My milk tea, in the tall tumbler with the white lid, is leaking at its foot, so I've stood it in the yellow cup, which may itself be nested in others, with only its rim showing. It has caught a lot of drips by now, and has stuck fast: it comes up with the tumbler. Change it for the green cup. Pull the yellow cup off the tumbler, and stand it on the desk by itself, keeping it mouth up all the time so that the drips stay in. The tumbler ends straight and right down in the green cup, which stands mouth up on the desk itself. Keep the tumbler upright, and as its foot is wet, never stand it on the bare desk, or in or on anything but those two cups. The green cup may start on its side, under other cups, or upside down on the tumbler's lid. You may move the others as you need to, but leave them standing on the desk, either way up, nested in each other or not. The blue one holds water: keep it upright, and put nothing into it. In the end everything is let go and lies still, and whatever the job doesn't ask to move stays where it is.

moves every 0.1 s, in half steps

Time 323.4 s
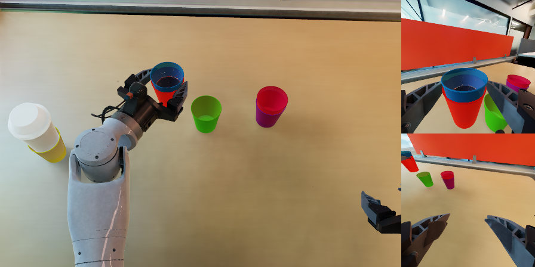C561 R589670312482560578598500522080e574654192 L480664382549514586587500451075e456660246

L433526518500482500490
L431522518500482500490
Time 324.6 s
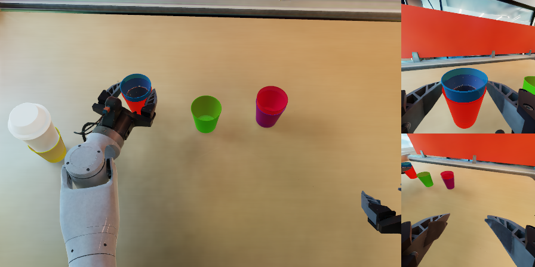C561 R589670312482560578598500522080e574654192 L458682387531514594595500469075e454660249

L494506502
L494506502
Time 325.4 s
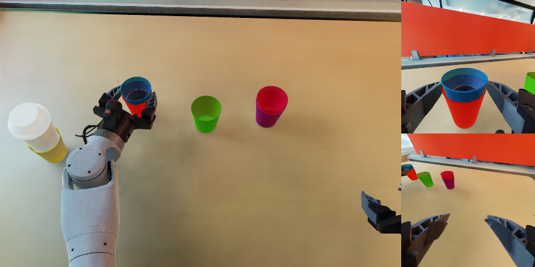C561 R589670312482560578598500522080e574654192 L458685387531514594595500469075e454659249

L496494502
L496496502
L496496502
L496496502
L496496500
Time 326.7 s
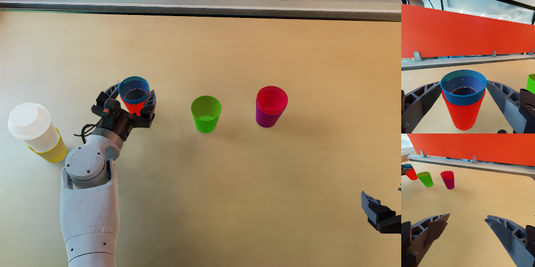C561 R589670312482560578598500522080e574654192 L457684388530513595595500470078e454659249

L502504500
hold
L497500482
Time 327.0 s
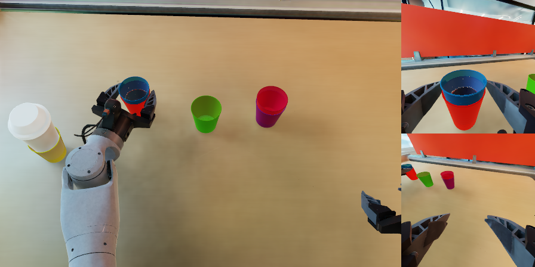C561 R589670312482560578598500522080e574654192 L457684387529514595595500470078e454660249

L490496466
L483494447
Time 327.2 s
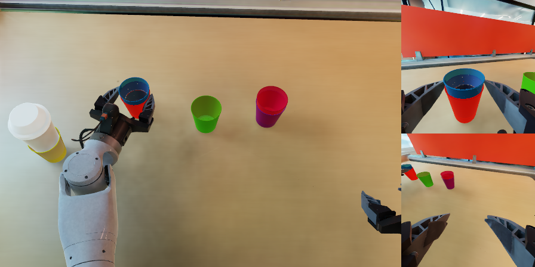C561 R589670312482560578598500522080e574654192 L456683383529514595595500470078e454661245

L478490435
L481492439
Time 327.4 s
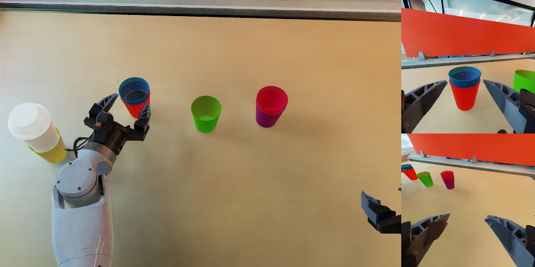C561 R589670312482560578598500522080e574654192 L454682378530514595595500470078e454662240

L477492441
L470490438500498500500
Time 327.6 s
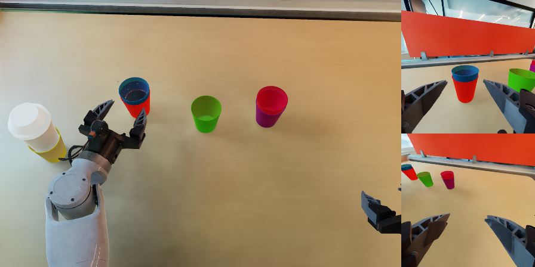C561 R589670312482560578598500522080e574654192 L451681371529514595596500470078e454663233

L469492442
L465490444498494500500
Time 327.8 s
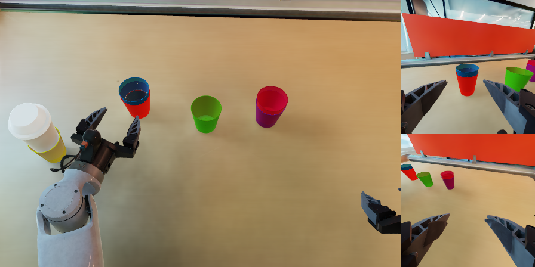C561 R589670312482560578598500522080e574654192 L448680365528514595596500472078e454663227

L459488442496492500500
L461488446498492500500
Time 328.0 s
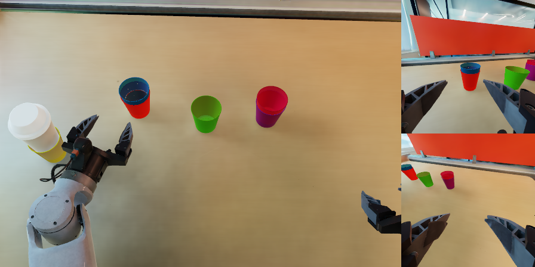C561 R589670312482560578598500522080e574654192 L444679359525515596597500474078e454663222

L461488446498492502500
L459488442498492500500
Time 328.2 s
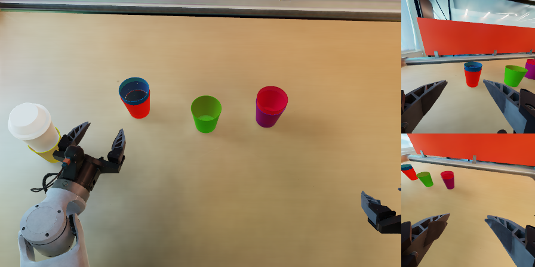C561 R589670312482560578598500522080e574654192 L440678354522516596597500477078e454662217

L459488446498492500500
L459490448498492500500
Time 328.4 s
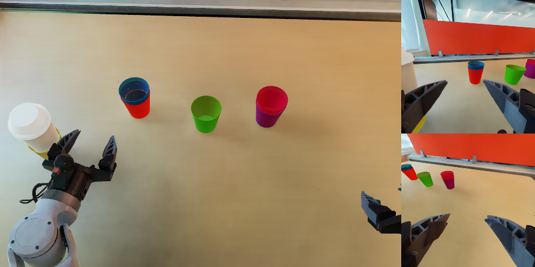C561 R589670312482560578598500522080e574654192 L436677349520517597598500480078e454662212

L457486446498492500500
L459490448498492500500
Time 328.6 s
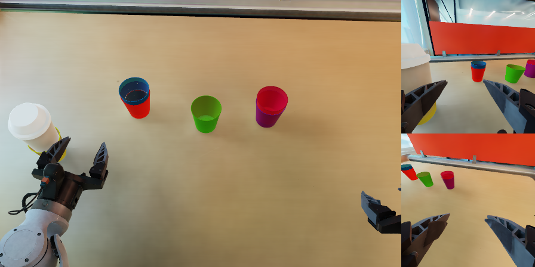C561 R589670312482560578598500522080e574654192 L431676343517517597599500483078e455661208

L452492457498492502500
L440492461498492502500
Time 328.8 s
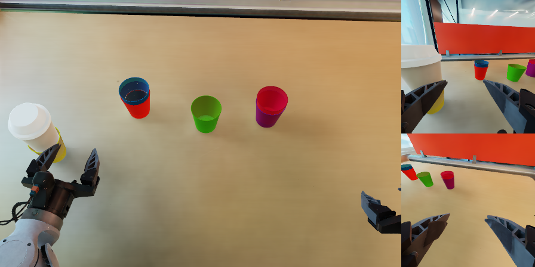C561 R589670312482560578598500522080e574654192 L426675339514518597599500486078e455660205

L440492467498492500500
L439496479498492500500
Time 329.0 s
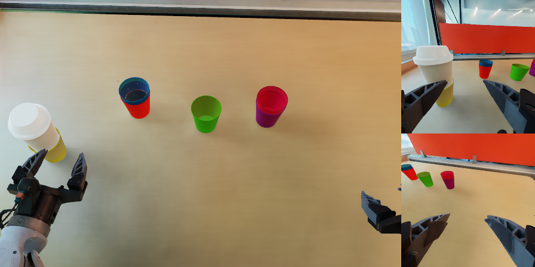C561 R589670312482560578598500522080e574654192 L422674337512519598599500488078e454659204

L441498491498492500500
L448500495498492500500
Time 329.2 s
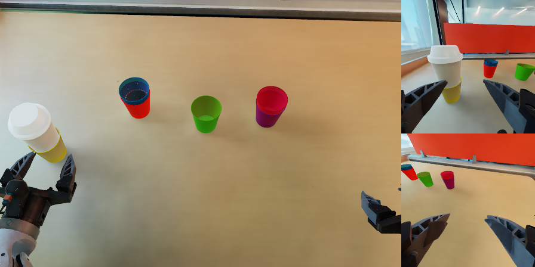C561 R589670312482560578598500522080e574654192 L414674335508520598600500492078e452659204

L458498496
L476498499
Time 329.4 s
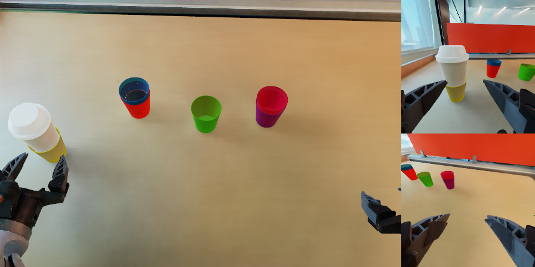C561 R589670312482560578598500522080e574654192 L412674335507520598600500492078e451659205

L478498499498498502500
L480498499
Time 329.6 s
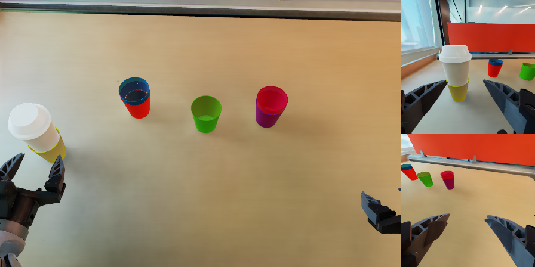C561 R589670312482560578598500522080e574654192 L409674335507520598600500493078e450659205

L478498499500496500500
L482500501
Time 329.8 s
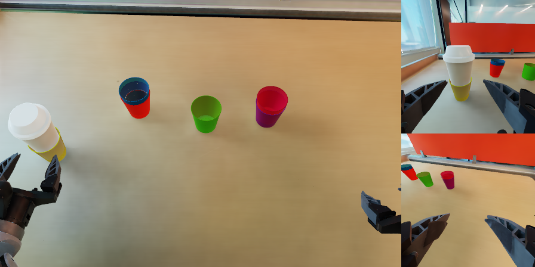C561 R589670312482560578598500522080e574654192 L407674335506521598600500494078e449659205

L486500501
L488498499
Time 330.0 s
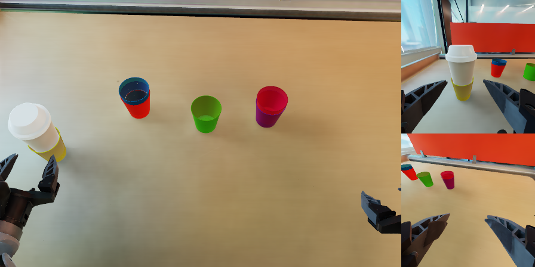C561 R589670312482560578598500522080e574654192 L406675334505521598600500495078e449659206

L488498501
L488498501500498500500
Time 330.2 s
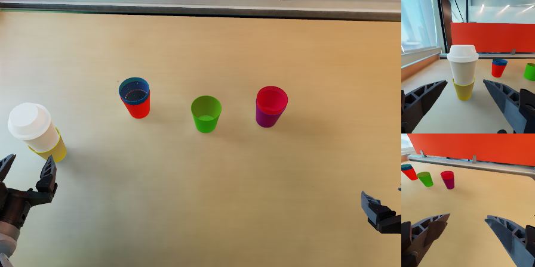C561 R589670312482560578598500522080e574654192 L405675334505521598600500495078e448659206

L490498501
L492498500
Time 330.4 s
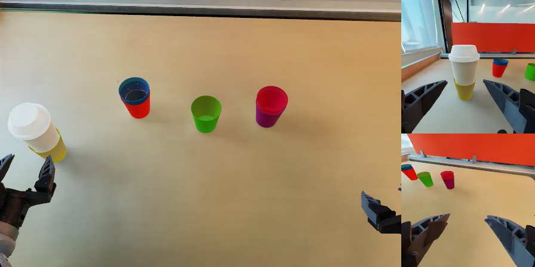C561 R589670312482560578598500522080e574654192 L404675334504521598600500496078e448659206

L494498500
hold
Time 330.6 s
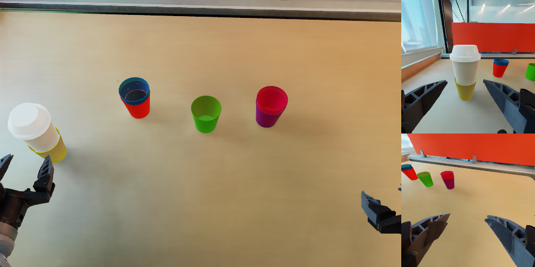C561 R589670312482560578598500522080e574654192 L403675334504521598600500496078e448659206

hold
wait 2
L503502518
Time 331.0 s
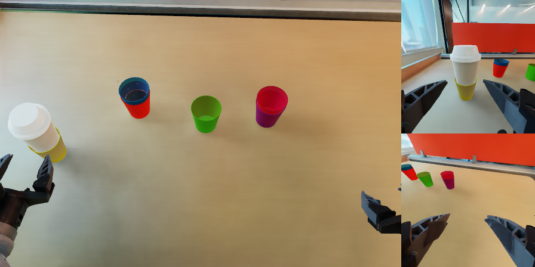C561 R589670312482560578598500522080e574654192 L403674335504521598600500496078e447660207

L504506536
L507510554
